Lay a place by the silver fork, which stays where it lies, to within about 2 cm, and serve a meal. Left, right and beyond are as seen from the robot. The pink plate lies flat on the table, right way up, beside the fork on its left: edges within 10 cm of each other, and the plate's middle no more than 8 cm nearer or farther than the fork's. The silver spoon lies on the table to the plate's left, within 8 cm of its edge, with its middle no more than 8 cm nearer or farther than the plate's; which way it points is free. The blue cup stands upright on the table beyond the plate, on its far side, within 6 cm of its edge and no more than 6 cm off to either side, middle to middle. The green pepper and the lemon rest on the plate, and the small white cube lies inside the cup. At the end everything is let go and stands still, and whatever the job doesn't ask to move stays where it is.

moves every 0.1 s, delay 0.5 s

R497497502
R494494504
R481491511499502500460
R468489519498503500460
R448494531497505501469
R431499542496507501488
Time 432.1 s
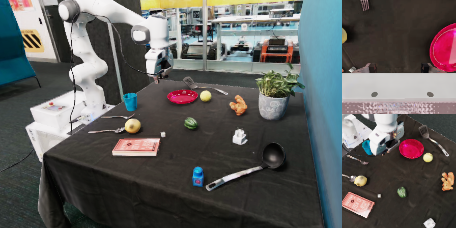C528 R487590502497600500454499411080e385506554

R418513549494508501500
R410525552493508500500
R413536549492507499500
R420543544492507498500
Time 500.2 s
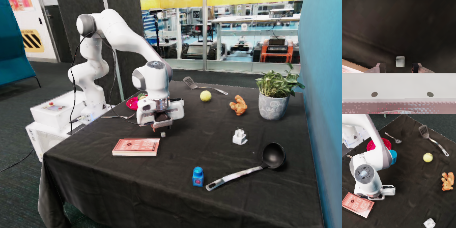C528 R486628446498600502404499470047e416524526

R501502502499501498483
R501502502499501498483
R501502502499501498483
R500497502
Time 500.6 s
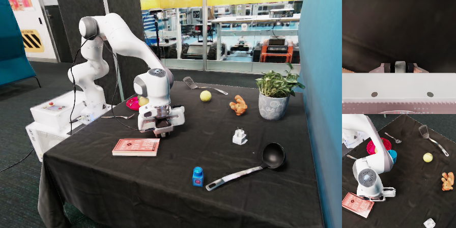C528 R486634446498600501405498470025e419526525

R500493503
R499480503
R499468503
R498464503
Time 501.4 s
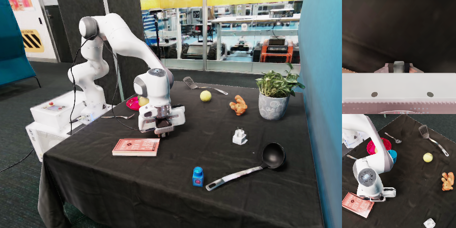C528 R487634445500600500404500471018e418526525

R495494502
R495495501
R496494500
R497495500
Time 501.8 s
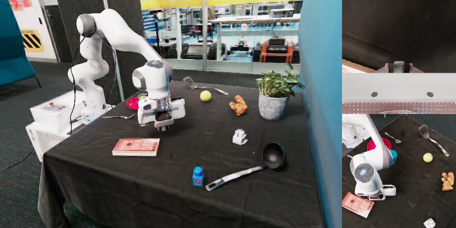C528 R487626445502600500404502470018e416523527

R499497500
hold
hold
hold
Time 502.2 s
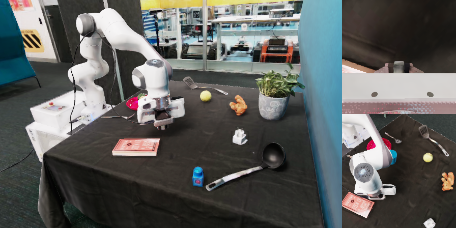C528 R487625446500600501404501471018e415523527

hold
R500502501
hold
hold
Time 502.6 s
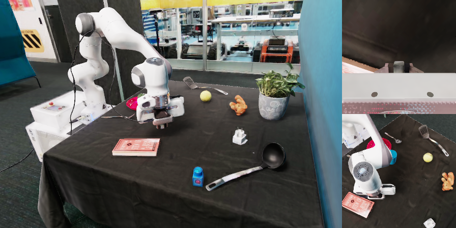C528 R486624446500600501404500471018e415522527

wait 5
R500495503499498500490
R500490507499497500490
R500475522500492500490
R499461536500487500490
R496450558501479499490
R494445575501473499490
R491455589501469499490
R489468596501467499490
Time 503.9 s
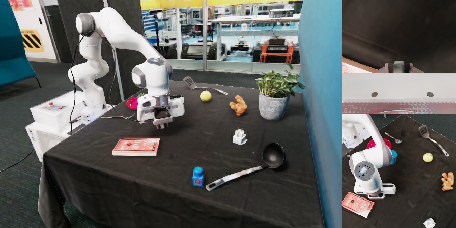C528 R486624447499600500405499470018e414521528

R488483597501466499490
R487493595501465499490
R489497587501467499490
R491498580500469498490
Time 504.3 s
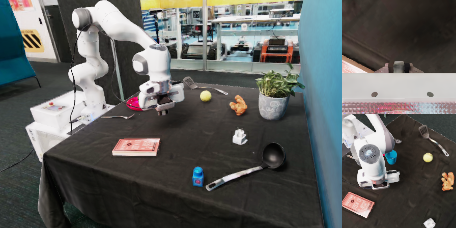C528 R488612461498600499412498453018e407515536

R493497563499474498490
R494496549499479498490
R495498529499486498490
R497501514499491497490
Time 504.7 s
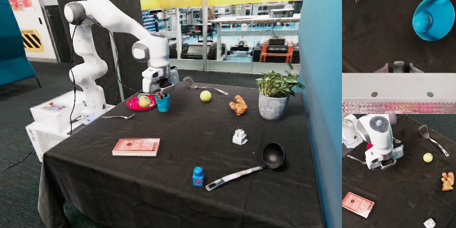C528 R486606493498600501435499424018e393508548

R498504504499494497490
R499506500499496498490
R500503499500496498490
R502500499500497498490
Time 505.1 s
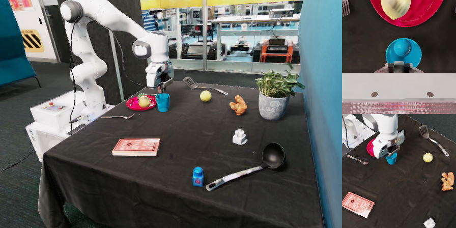C528 R485607510497600501451499413018e387506553

R503498498500497498490
R503497498500498498490
R503497498500498498490
R503497498500498498490
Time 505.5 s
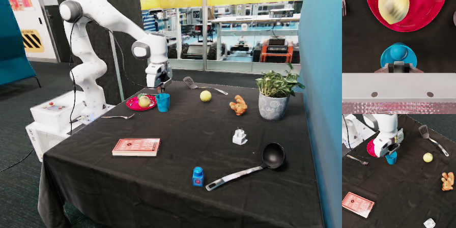C528 R484609512498600500455499411018e386506554

R503498498
R502498499
R501498499
hold
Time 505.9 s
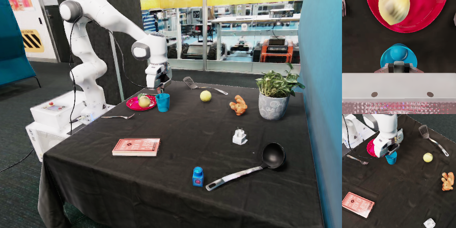C528 R484609512498600500455499411018e386506554

hold
R501499501
R501499502
R501499501
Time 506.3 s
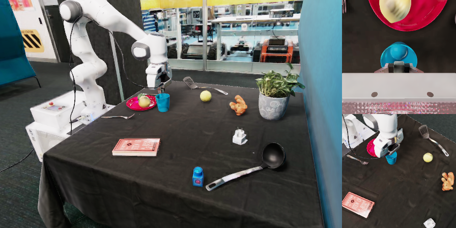C528 R484609512499600500457499410018e386506554

hold
hold
hold
hold
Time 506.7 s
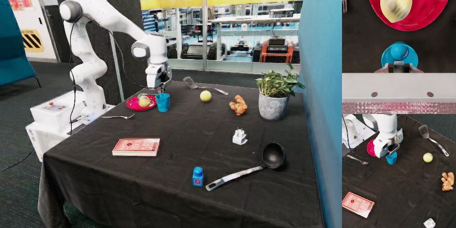C528 R484609512499600500457499410018e386506554

hold
R500503501
R500506501
R500514501
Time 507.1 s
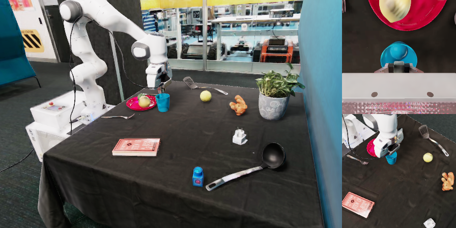C528 R484609512499600500456500410018e386506554

R500521500
R500528500
R500533500
R501535500
R502535499
R503531499
R503528499
R502521499
R502515500
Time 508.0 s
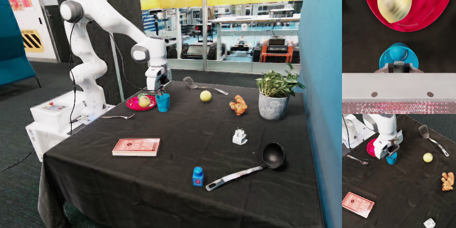C528 R484613512500600500456500410018e387506553

R501511500500499500514
R501509500500499500509
R501509500500499500506
R500510500
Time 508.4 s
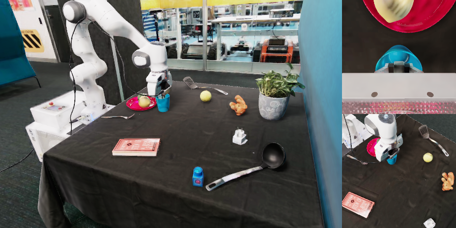C528 R484619512500600500456500410018e391507552

R500509500
R501508500
R501505500
R502502500
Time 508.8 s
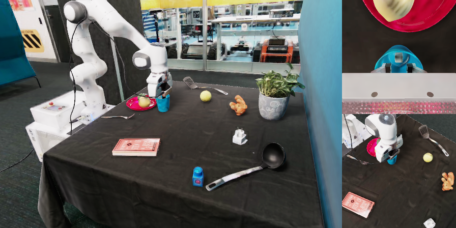C528 R484620512500600500457500410026e392507552

hold
R501497500
R501497500
R501497500
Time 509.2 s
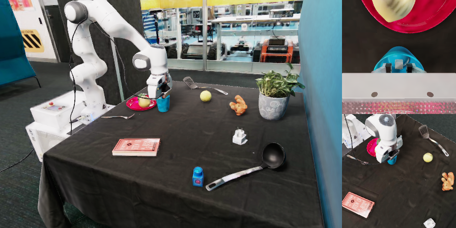C528 R484623512500600500457500410026e393507551

R501497500
R501498500
hold
hold
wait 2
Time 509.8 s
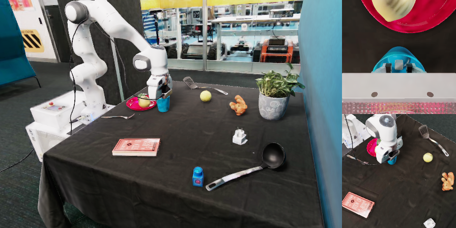C528 R484623512500600500457500410026e393508551

R499495501
R499490501
R499476501
R498463501
R499451502
R499444504
R507442509500501500540
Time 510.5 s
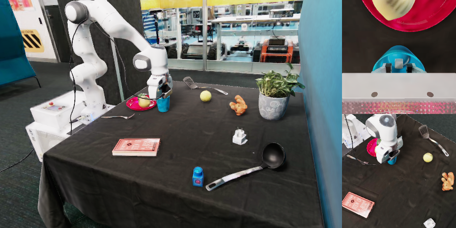C528 R485623512500600500457500410026e393507551

R516443514500501500540
R531446522500501501540
R544450527499502501520
R548461527499502501508
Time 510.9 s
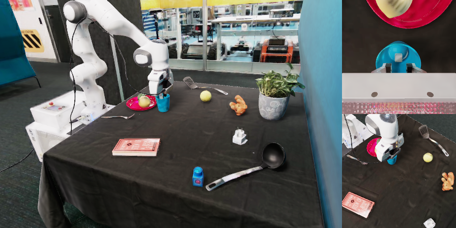C528 R486615511500600500457500410026e390507552

R548472524500503502500
R538489515500503502500
R529501506500503503500
R518506500500503503500
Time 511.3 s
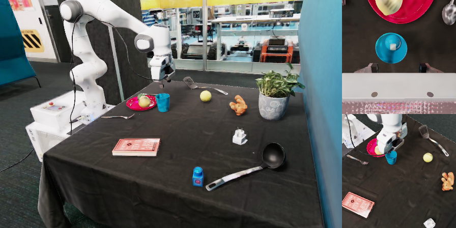C528 R492598515501600501459501409076e386506555

R510507497500503503500
R506504497500503502500
R503502498499503502500
R502501498499503502500
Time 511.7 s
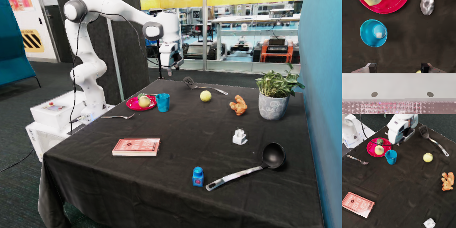C528 R503587524502600500459501409080e389506555

R502501498499503502500
R502502498
R502502498
R502502498
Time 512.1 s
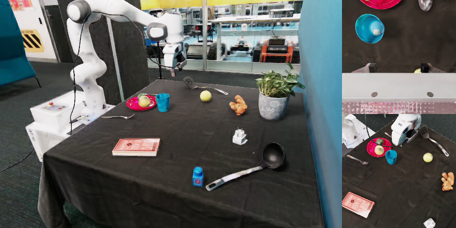C528 R506588524501600501459501409080e393507554

R501501498
R500500498
R499500498
R498499499
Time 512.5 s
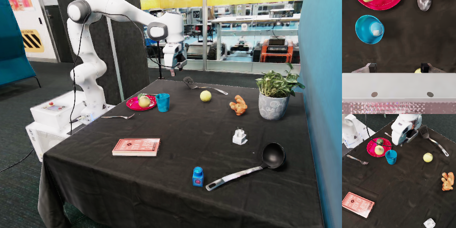C528 R507588524500600501457501410080e394507554

hold
hold
hold
hold
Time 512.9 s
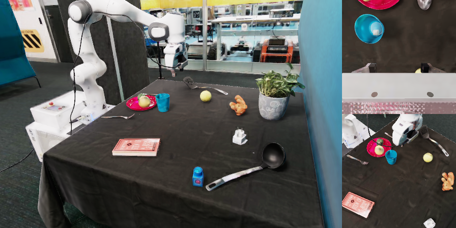C528 R507589524499600500457500410080e395508553

hold
hold
hold
hold
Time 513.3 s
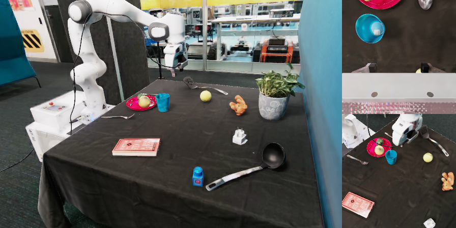C528 R507589523499600500457499410080e395508553

hold
hold
hold
hold
